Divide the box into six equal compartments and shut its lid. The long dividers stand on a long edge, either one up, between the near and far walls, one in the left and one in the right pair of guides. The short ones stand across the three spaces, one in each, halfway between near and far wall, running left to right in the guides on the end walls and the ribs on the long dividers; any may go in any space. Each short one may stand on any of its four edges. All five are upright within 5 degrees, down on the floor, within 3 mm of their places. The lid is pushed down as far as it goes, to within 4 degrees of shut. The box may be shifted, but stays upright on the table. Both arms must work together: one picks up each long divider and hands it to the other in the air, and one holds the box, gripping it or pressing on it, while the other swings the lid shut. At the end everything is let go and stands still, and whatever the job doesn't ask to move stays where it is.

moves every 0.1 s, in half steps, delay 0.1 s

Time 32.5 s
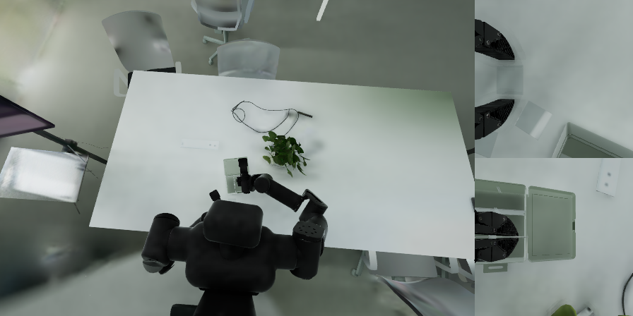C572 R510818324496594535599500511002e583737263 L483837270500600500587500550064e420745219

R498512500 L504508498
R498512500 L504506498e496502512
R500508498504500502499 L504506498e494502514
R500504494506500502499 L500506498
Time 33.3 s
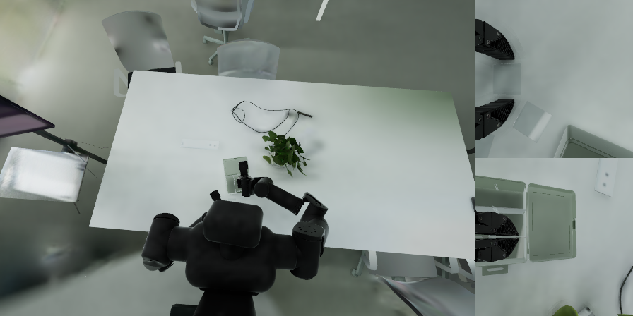C572 R510821324495591540599500511002e584738260 L484839270500600500587500549064e420746221

hold
hold
hold
L500502498
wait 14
L500504498
L500504498
L500500498498500500488
L500498498498500500488
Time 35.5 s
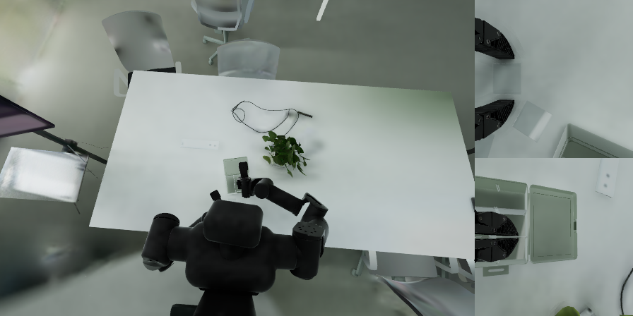C572 R510821323495591540599500511002e584738259 L484839270500600500587500549065e420746221

L500498498500500500477
L502498498500500500481
L502498500500500500486
L500498500500500500493
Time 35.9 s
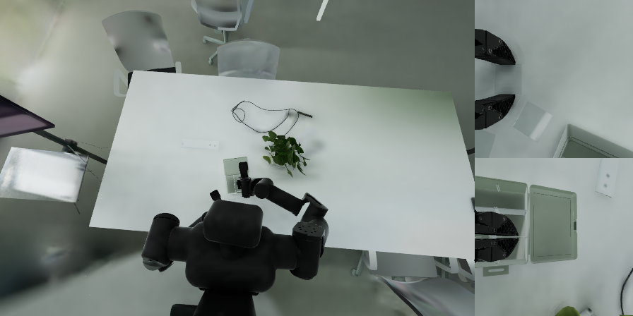C572 R510821323495591540599500511002e584738259 L484838270500600500587500549048e420745221

L500484498500500500493
L500470498500500500493
L502478500
L502492500
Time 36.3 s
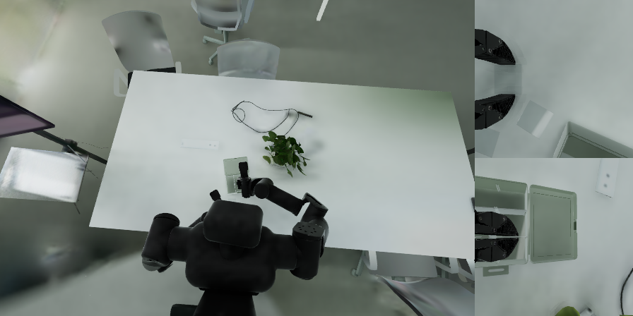C572 R510821323495591540599500511002e584738259 L484835270500600500587500549047e419745221

hold
hold
R500504502 L500482500
R500506504500498500499 L500468502502500500490
R500512504 L506456510512508500490
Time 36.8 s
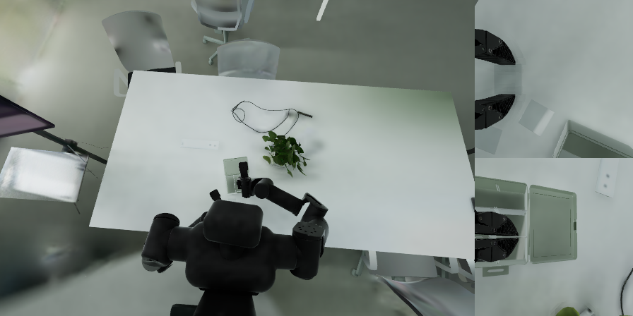C572 R510822323495591540599501512002e584738259 L484833270500600500587500549047e418745220

R500516504 L508450514518514502490
R500522502 L516454520528522501490
R500524500 L521460528536528501490
R498524498 L522464524538532503490
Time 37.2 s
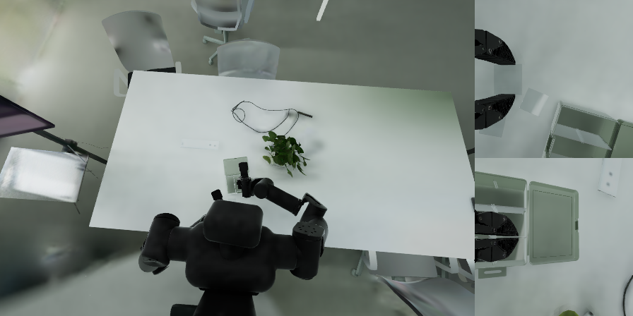C572 R510825324495591541599501512002e583739260 L486824275499598518592494538047e415743219

R498524498 L525466528540534503490e484490490
R498518500 L525466528540534503490e482490490
R500512500 L521466526540532503490
R498504500500500500519 L523468526540532503490
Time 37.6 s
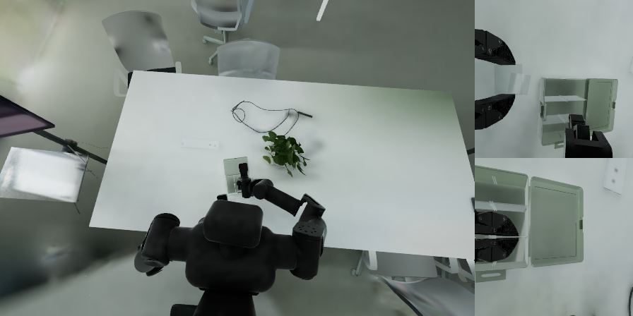C572 R510829324495591540599500512002e582739259 L490816282504588546599489512047e411741219

R498500500500500500519 L523468530540532503490
R498500500500500500515 L523468530542532503490
R498500500500500500506 L523468530542532503490
R498484500 L521472526536530503490
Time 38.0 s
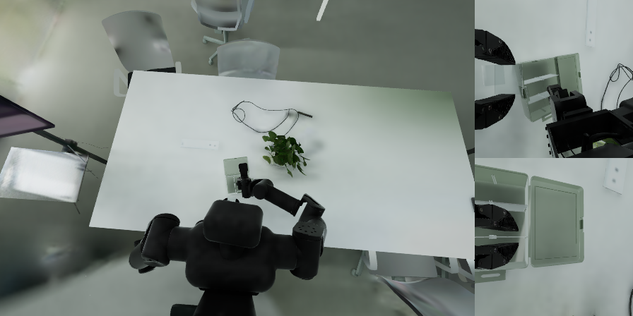C572 R510829324495591540599500512019e582739259 L495809288516570569599492485047e405740222

R500466500 L519472526534528503490
R498452498498496502500 L512480520526520501490
R500446500498492504500 L508488512516512502490
R498446492494480508500 L504494506508506502490
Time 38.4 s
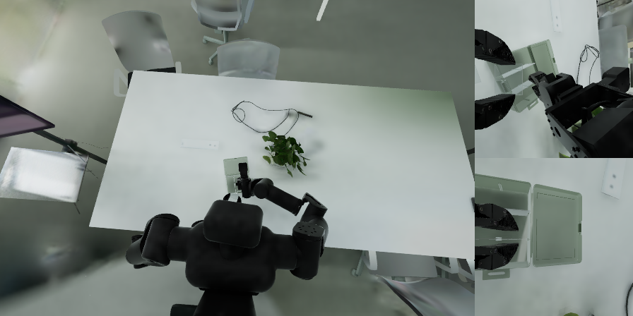C572 R510823322493592539599502514020e585738260 L498804293528555579595499468047e402739225

R496450482492470512500
R496452478490462516500e544466513
R493456470486456518500
R495456470486454520500
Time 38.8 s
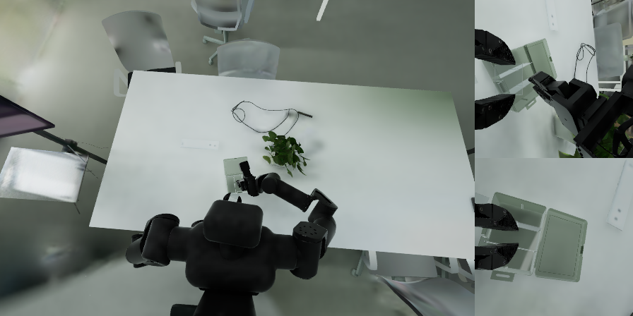C572 R507814316475593526592514538020e593732263 L498804293528553580594500466047e402739226

R497456472486454518500
R497460470486454518500
R495462468486454518500
R499464468486454516500
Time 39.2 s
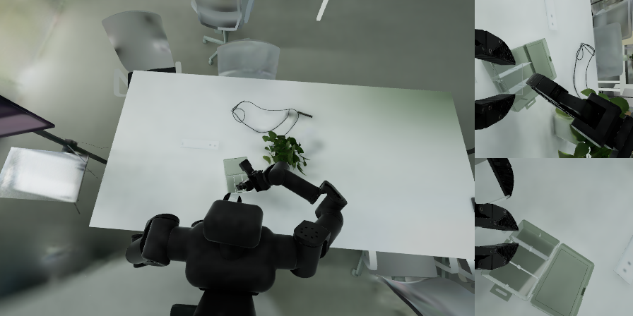C572 R504805307454589503569534564020e598723269 L498803294529553580594500466047e402739226

R497462468486454518500
R497464470488458516500
R499468472488460514500
R498478478492470510500
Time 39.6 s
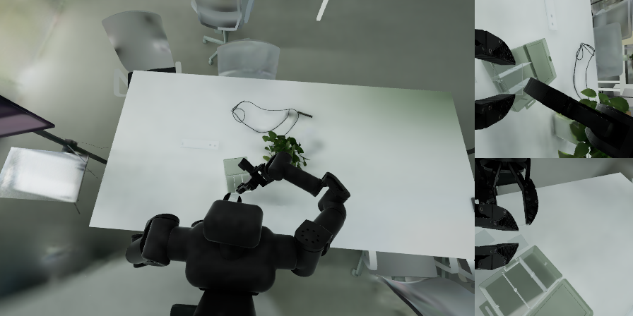C572 R503798299445580477540549577020e599717276 L498803294529553580594500466047e402739226

R498486490496482506500
R500492494498492502500
hold
hold
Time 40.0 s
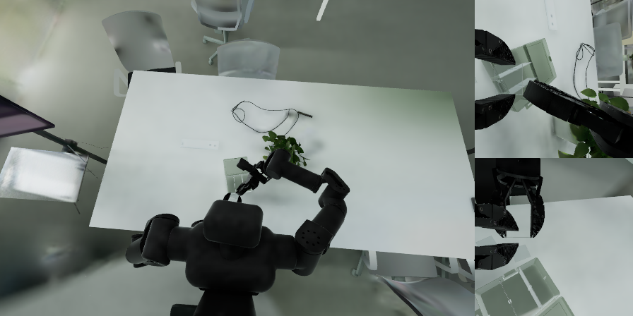C572 R503795297445577468528553580020e598714279 L498803294529553580594500466047e402739226

hold
hold
R486510494
R474522489
R474530483498500502496
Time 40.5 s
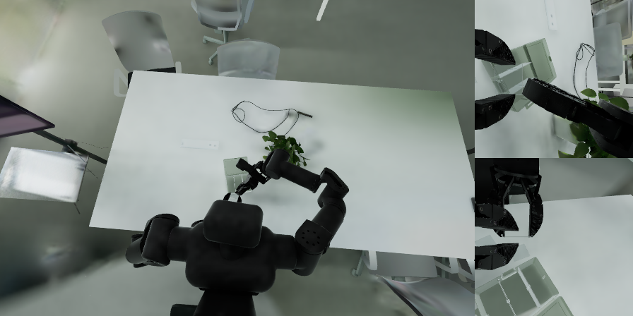C572 R501796296446578468529552580020e597714279 L498803294529553580594500466047e402739226

R480532482
R490520490498500500481
R496506496500500498483
R500502500500500500491
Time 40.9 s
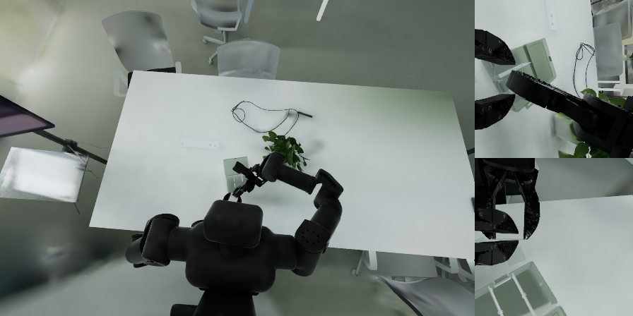C572 R498801294445577468528553580006e594717279 L498803293529553580594500466047e402739226

R498498496
R498498496
R498498496
R498498496
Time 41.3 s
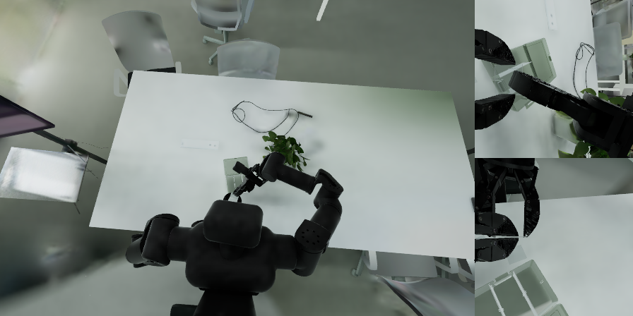C572 R498801294446578468528553580002e594717279 L498803293529553580594500466047e402739226

R498498498
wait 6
L500500500500500500518
L500500500500500500518
L496494488500500500513
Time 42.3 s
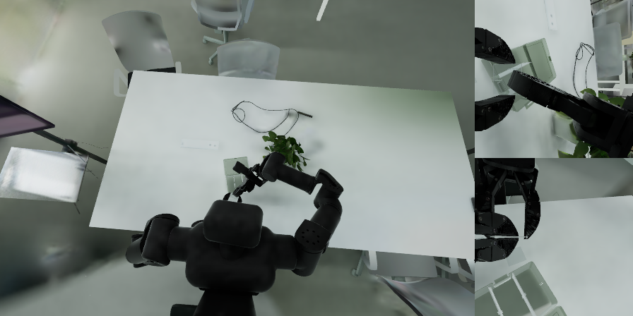C572 R497800293445576467527554579002e594717279 L498803294529553580594500466055e401738226

R506506506 L494486476500500500505
R516510518512494496500 L491484464494498500500
R525514530518486496500 L491482460490498500500
R539518545528478495500 L493498468476494502500
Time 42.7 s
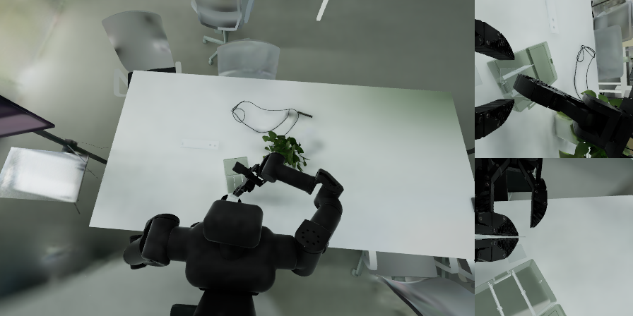C572 R499801295447579469525550583002e595716280 L496801290527555579595500467063e400737225

R551524557538472495500 L494516478466490505500
R559526561542466495500 L500522498460486505500
R559526561544464493500 L502530506454484505500
R555528555540468493500 L502528516454482507500
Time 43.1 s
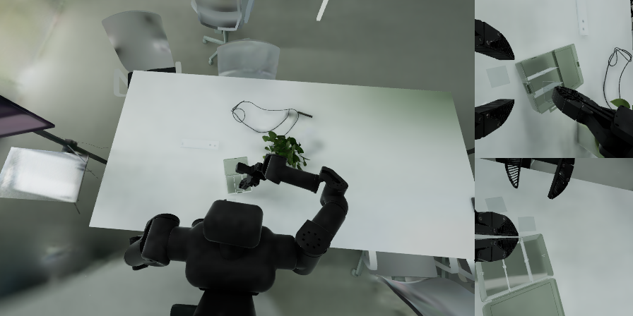C572 R509806308455587482506523597002e598711281 L494807284518576562597497475063e402738225

R549528549534472495500 L500530516454482507500
R539534533522482496500 L500532516454484507500
R526538521512490496500e502514490 L496536518454484509500
R512524510506496498500e500514490 L498538518454482509500e581530532
